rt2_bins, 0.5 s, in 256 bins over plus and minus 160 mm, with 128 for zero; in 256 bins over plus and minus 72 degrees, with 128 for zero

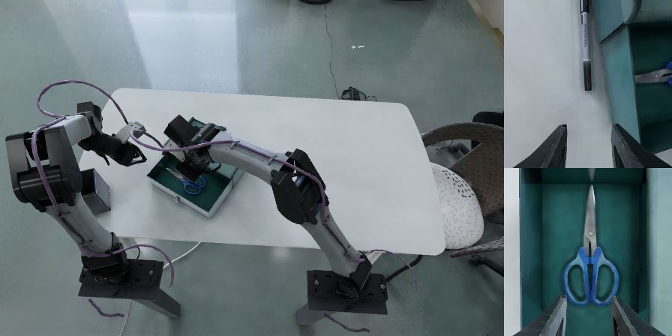R 290 156 108, 19 34 -92, 88 -47 1, 31. L 345 329 81, 25 -46 -85, -57 -78 26, 31. Camera -171 -38 918, 51 1 -86, 5 -100 2

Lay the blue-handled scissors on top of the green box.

0 128 128 127 128 128 128 170 129 127 127 128 127 128 170
